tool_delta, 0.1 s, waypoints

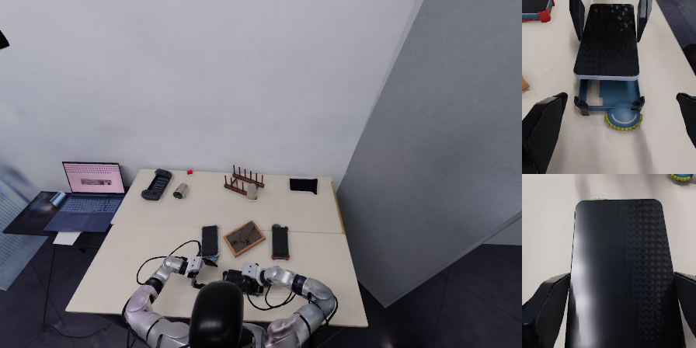R -50 984 349, -75 65 11, 17 3 99, 75. L -176 953 354, 90 42 -10, -10 -1 -99, 82. Camera 1036, 2 71 70, 100 -2 0

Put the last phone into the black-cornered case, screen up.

R510500509501501496485 L500500501501499500501
